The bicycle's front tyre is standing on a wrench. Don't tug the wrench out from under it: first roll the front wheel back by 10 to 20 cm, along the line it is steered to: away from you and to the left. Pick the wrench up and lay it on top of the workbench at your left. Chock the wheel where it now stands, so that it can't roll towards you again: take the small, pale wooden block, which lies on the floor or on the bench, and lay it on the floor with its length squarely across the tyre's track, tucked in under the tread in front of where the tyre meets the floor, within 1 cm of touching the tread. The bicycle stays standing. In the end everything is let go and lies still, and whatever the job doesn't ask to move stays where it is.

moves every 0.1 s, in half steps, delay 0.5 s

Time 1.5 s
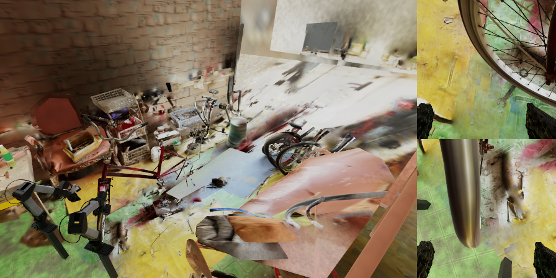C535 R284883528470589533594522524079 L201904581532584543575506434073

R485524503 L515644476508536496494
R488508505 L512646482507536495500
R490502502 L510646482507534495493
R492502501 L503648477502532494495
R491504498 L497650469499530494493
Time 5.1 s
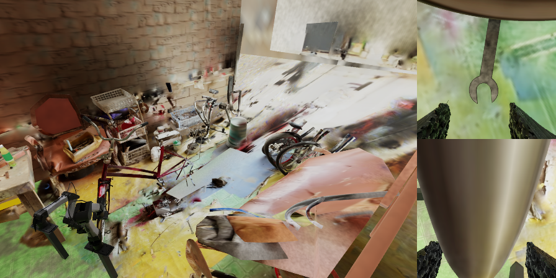C535 R274903527466591525592527528064 L200997561543589517538500407049

R502498504501500498490
R500498503501500498490
R500498503501500498490
R500498503501500498490
R503498503501500498490
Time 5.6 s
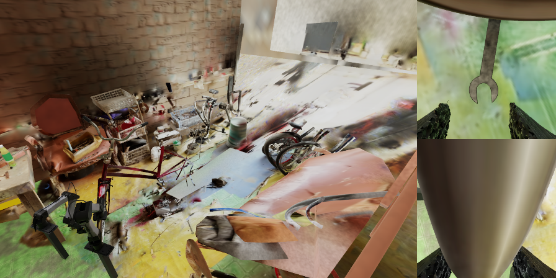C535 R274903527466590525592527528045 L200997561543589517538500407049

R506500505501502498490
R506500505501502498490
R505500504501502498495
R503498503501500498495
R503500503501500498495
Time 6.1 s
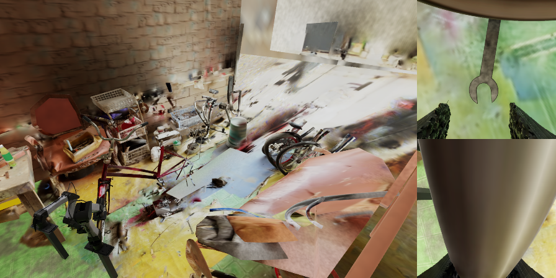C535 R273903527465590525592528529029 L200997561543589517538500407049

R503500503501500498505
R503500503
R503500503
R503500503
R503498503
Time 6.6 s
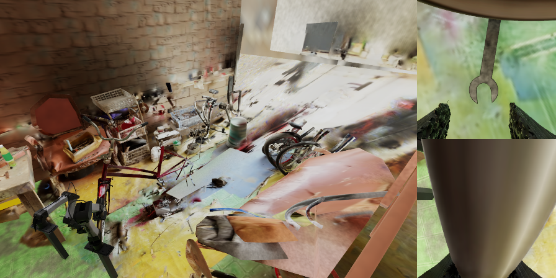C535 R273903527465590525592528529029 L200997561543589517538500407049

R503500503
hold
R499488517508502499500
R496476533517502501500
R493462549525502505500
R489450564533502507500
R486438579542502509500
R482424594551502511500
R479412610559502513500
R476400626567502514500
R471388642573502516500
R468376658580502517500
R463368677580504517500
R458360696580506517500
R452356715577508517500
R452354725575510516500
R453360720571510515500
R458370704565508512500
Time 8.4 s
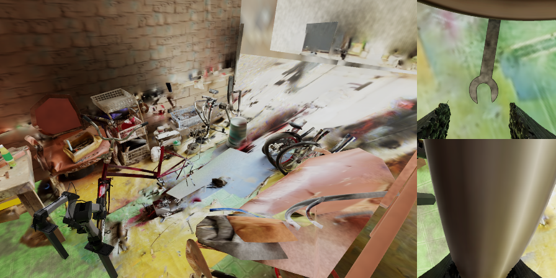C535 R272902530464589529592528528028 L200997561543589517538500407049

R465380687558508509500
R469388669552506506500
R472392666547506505500
R470394675549506507500
R469396682550508508500
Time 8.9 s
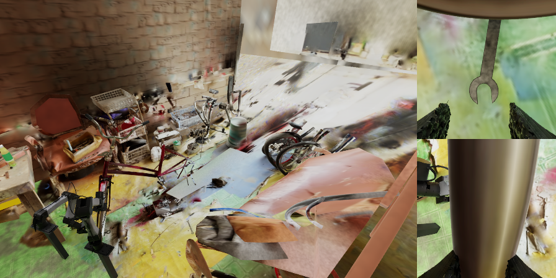C535 R266894553463583543593529525029 L200997561543589517538500407049

R469400679550508508500
R472408669546508507500
R474416660542506506500
R478422637537504505500
R481428624537502505500
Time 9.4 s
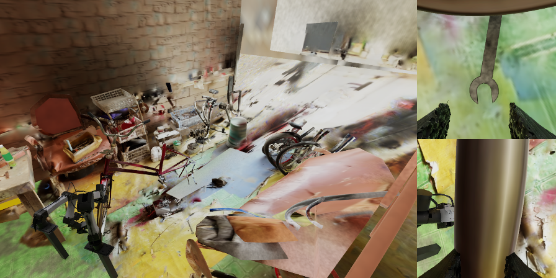C535 R262889571465581546594528521028 L200997561543589517538500407049

R485434599536502507500
R488438578535500505500
R491440565533498504500
R490440562532498506500
R490440562532498506500
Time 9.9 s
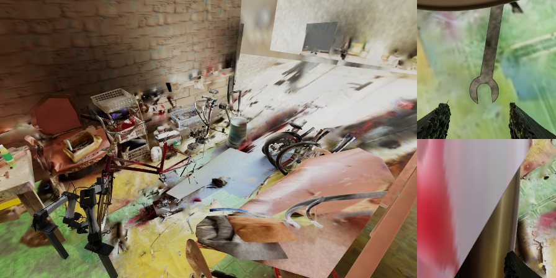C535 R259885589467579552594527518028 L200997561543589517538500407049

R490442562532498506500
R490440562532498506500
R490440562532498506500
R493458543523498503500 L518514491497506495500
R495476525513500503500 L534530484492512488500
R497488513507500501529 L553558492494516485500
R499498502500500500529 L567580488493520484500
R497500500499498502531 L569580482494520485500
R494500498499498504515 L562572478495516488500
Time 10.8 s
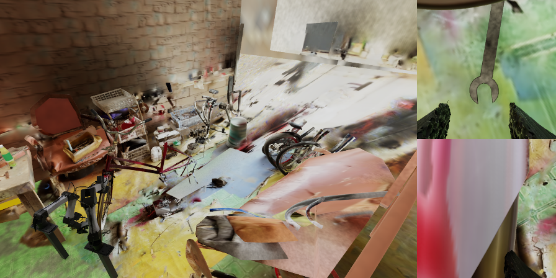C535 R259884591467578553595527518028 L200998562543589518538500407049

R500478484499496504508 L548552477493512489500
R507458472 L537540474494510492500
R519418448 L524522474494508492500
R531378425497496503500 L517510473492506494500
R533344410490492502500 L511506468492504494500
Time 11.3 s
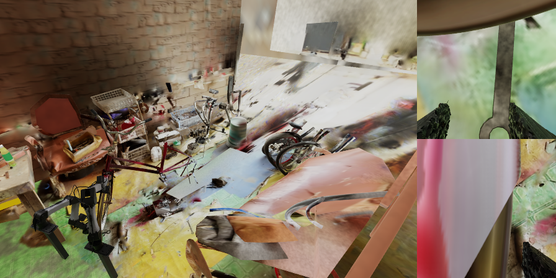C535 R260884591469578554595526517070 L211999568549585518529503404049

R532336402484490500500 L508506468491504495500
R526360402477488499500 L510504469492504494500
R519378404472486500500 L510504469492504494500
R510418412470486501500 L507504472494504495500
R502442422473488504500 L505502481495504496500
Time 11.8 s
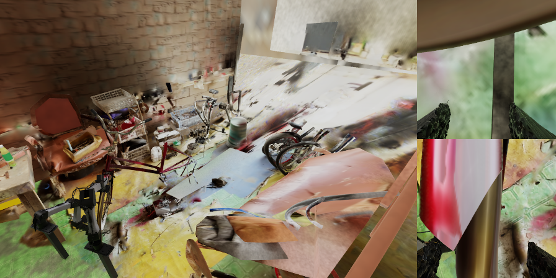C535 R265871585471578555596525515071 L214999569551585517527504404049

R495474434478488505500 L504500493
R492484447484490507500
R488482461491490508500
R487476471495492509500
R486474476498492509500
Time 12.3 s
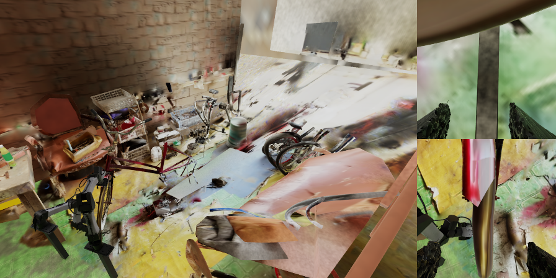C535 R271848577473583549596523515071 L215999565552584514525500403049

R485472477500492510500
R487472481501492508500
R490474487502494507500
R495482493502496504500
R498494499
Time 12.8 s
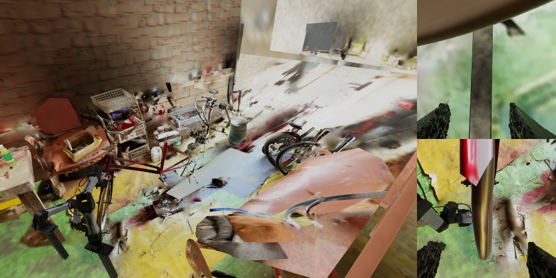C535 R271850572473587542596523514071 L215999564553584513525499403049

hold
R502506501
R500506503
R500506503
R500506503
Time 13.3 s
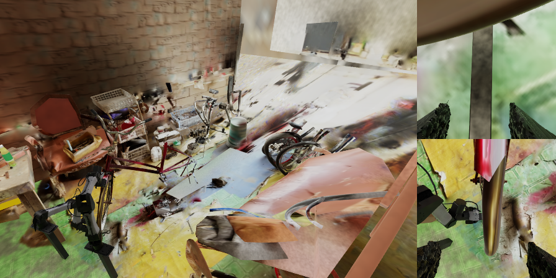C535 R269845570468585542595527518071 L215999564553584513525499403049

R500506503
R500506503
R500506503
R500506503
R500506503
R500506503
R500504503
R500506503
R500504503
R500504503
R500504503 L500504503
R500504503 L500506503
R500504503 L499510502
R500504503 L495514493
R500504503 L493518486
R500504503 L491520482
L491520482496500505500
L491520485495500506500
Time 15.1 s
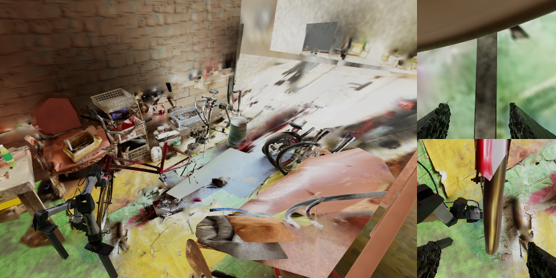C535 R269845570468585542595527518071 L216999566554583514525500403049

L500500500500500500500
L500500500
L498500496
L497502495
L497502495499500502460
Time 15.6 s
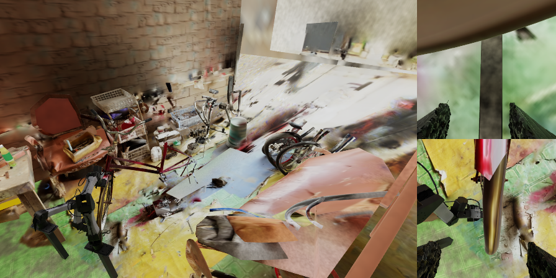C535 R269846570468585541595527518071 L217999567554583515525501403049

L495502496499500502460
L495502496499500502471
L495502496499500502483
L495502496499500502483
L495502496499500502483
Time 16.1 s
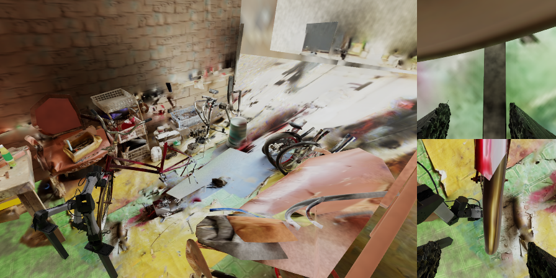C535 R269846570468585541595527518071 L217999567555582514524501403029

L497500497
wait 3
R521506494504496495500 L491486482507520498490
R544512487506492489500 L483470460513542497490
R585526469503494484500 L466466446516542503490
R617528449502496481500 L459464456518534507490
R638518437505498481500 L452436470517510514490
R644512432507498479500 L446408484516492521490
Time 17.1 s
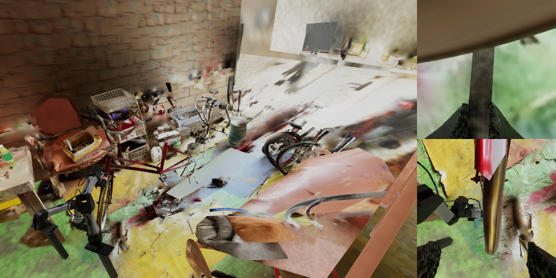C535 R269846570468585541595527518071 L217999567555582514523502403018

R643516437508498478500 L442372488506468524490
R642524441509496476500 L444356495499450523490
R640534444508494475500 L454350524498430519490
R640538447509494476500 L461354548497416513490
R636548449509492476500 L464362566497408513490
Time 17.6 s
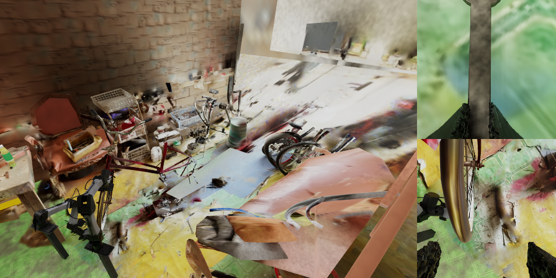C535 R292855563478589539597518514071 L204999546545589502507499400018

R630556449510492475500 L464366569497404513490
R619568450509488476500 L461370551490404518490
R612576452509486476500 L454374527483404520490
R604590456508486478496 L451374509478408523490
R595608457504484483500 L448372501475412524490
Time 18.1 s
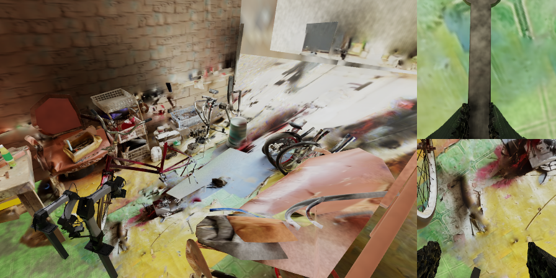C535 R323865552491591540599506509071 L193983541529596504540492409018

R578632458500482487500 L453366503481422523490
R568640458498480490500 L456364506485430521490
R553644458499476492500 L464360506490440518490
R546644457499476494500 L468356507492450516490
R538646457500476497500 L475352511498462512490
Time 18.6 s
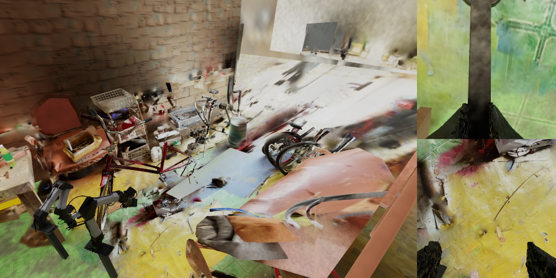C535 R348883541503591540599493508068 L188956551515598512580495441018

R535648454498478499500 L483346520504470508490
R529648456497480500500 L493340531509478505490
R524648455497480503500 L498332537513484503490
R519648461497482503500 L500330534516488503490
R526646472500482503500 L501328530519490502490
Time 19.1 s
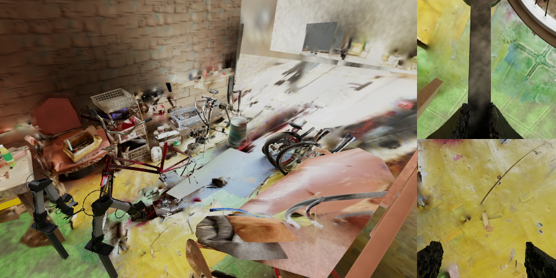C535 R361914530503594533598492515068 L185925559507598518595499469018

R524644481500484503495 L501326530520492501490
R518646481499484504495 L502320533521492499490
R507648482498486506495 L500316534523492501490
R497650482497486510500 L499314533524490499490
R490652481495486512500 L488314527524488499490
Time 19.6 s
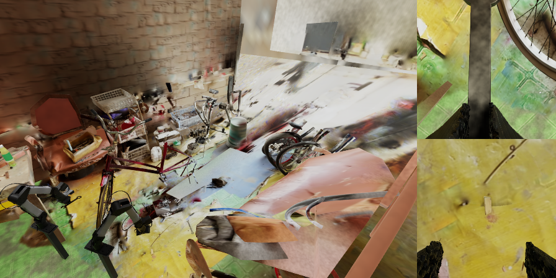C535 R367947519497597526597496523068 L187893568507595529597500475018

R486652483495488512500 L478312526524484499490
R489636485495490509495 L465316523524480499490
R487618487495492509495 L455322523523476501490
R487582487496494507500 L440334523519472502490
R483554486497496510500 L430342522516468503490
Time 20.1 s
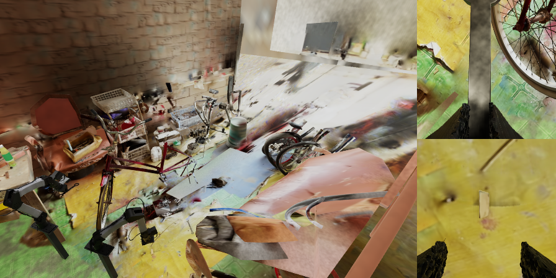C535 R372980516495597524596498529061 L189860574509592539597501476018

R473526480494498513500 L416344524521464499490
R467514478493498515500 L406346523526462500490
R461508475492498516500 L381362518528456500490
R459508474493498518500 L367374517533452501490
R459508474493498518500 L345416499524448502490
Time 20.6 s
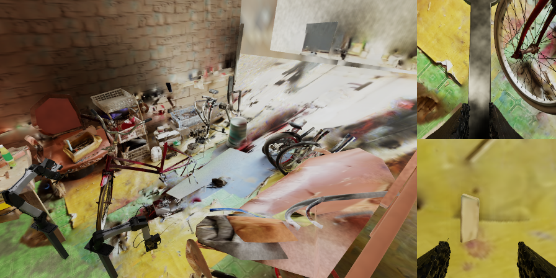C535 R376999518497597525594494533056 L183826579506586550599501486018

R459508474493500518500 L341446485519450502490
R459508477494500516500 L338472470513448503490
R464508481494500513500 L339478466510448503490
R470504486495500512500 L352484469509452502490
R478502492498500509500 L361492473506456502490
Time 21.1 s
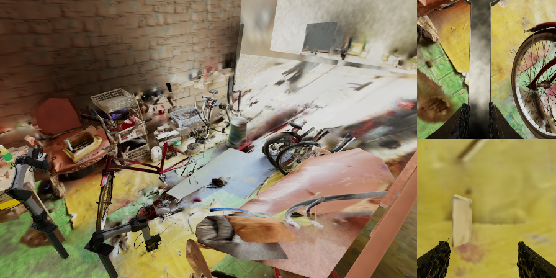C535 R377999518498597525594493534056 L158801583488578561598501517018

R485500496 L407500493504472501490
R491500498 L444504508503486500490
R494500501 L476492516507496504490
R497500500 L487482515511500506490
L491476511512500507490
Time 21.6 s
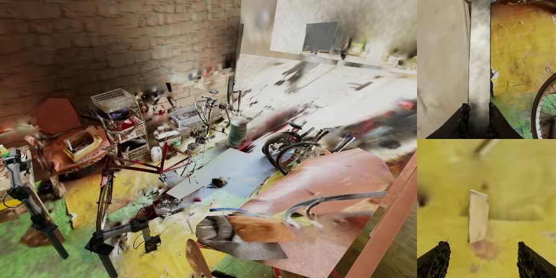C535 R373999515492597522594500534056 L125804572467582548584502555018

L491476511512500507490
L491476511513500506490
L491476511513500506490
L491476511512500507490
L491476511512500507490
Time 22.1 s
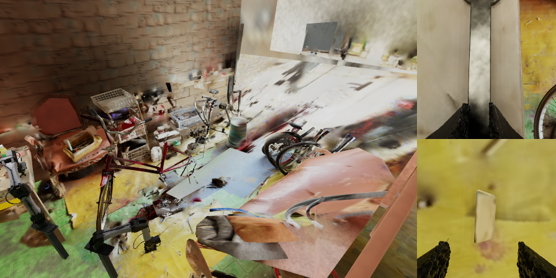C535 R372999515491597522594501534056 L119807572467584542580502559018

L491476511512500507490
L494478508511500506490
L496482505508498506490
L499486502505500504490
L501492498
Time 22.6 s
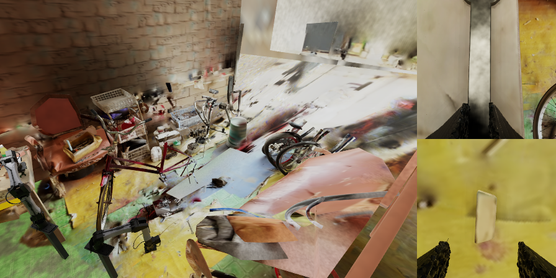C535 R372999515491597522594501534056 L119807572467584543581501559018

L503494497
hold
L503502497
L503502497
L503502497
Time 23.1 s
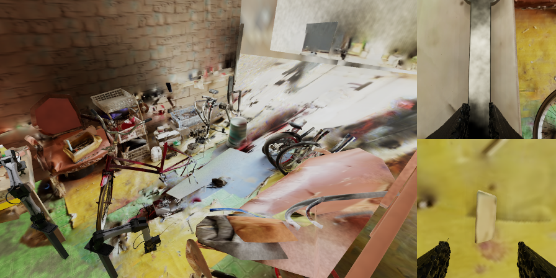C535 R372999515491597522594501534056 L118804574465581547581500559018

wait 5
L501504498
L501504498
L500510500
L498516499497498497490
L498520499495498496490
L495522503495498496490
L493522505495498496490
L492524506495498496490
L491518505
L492516506
L492514504
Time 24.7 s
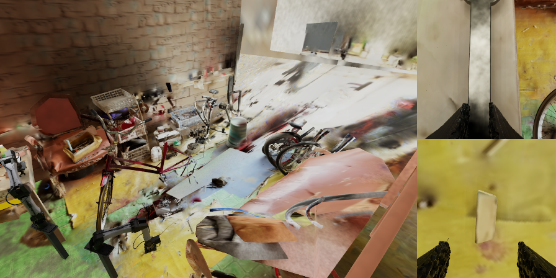C535 R372999515491597522594501534056 L119806572466582546581500559018

L493518502
L492522504
L492528504
L500500500500500500490
hold
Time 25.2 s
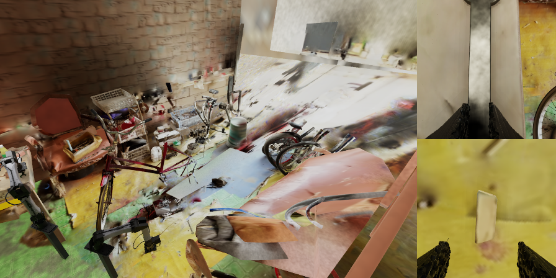C535 R372999515491597522594501534056 L119808573466583545581500559018

hold
hold
L500500500498500499523
L499500502498500499523
L497504503498500499519
